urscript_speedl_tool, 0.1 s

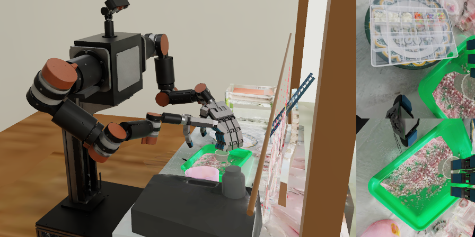R 105 783 1771, -6 97 -22, -97 -1 24, 98, tips -101 -47 145, -136 -164 144, -109 -182 141, -80 -198 138. L 183 799 1919, -4 97 24, 82 17 -55, 145, tips -104 36 147, -160 209 124, -127 221 126, -95 235 126. Camera 868, 0 34 94, 100 0 0

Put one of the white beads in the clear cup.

speedl(in_tool([-0.005, 0.007, -0.001, -0.05, -0.04, 0.00]), a=5) # right
rq_move(78) # right
set_thumb([0.000, 0.000, 0.000]) # right
set_index([0.000, 0.000, 0.000]) # right
set_middle([0.000, 0.000, 0.000]) # right
set_ring([0.000, 0.000, 0.000]) # right
speedl(in_tool([0.000, 0.000, 0.000, 0.00, 0.00, 0.00]), a=5) # left
rq_move(1) # left
set_thumb([0.000, 0.000, 0.000]) # left
set_index([0.000, 0.000, 0.000]) # left
set_middle([0.000, 0.000, 0.000]) # left
set_ring([0.000, 0.000, 0.000]) # left
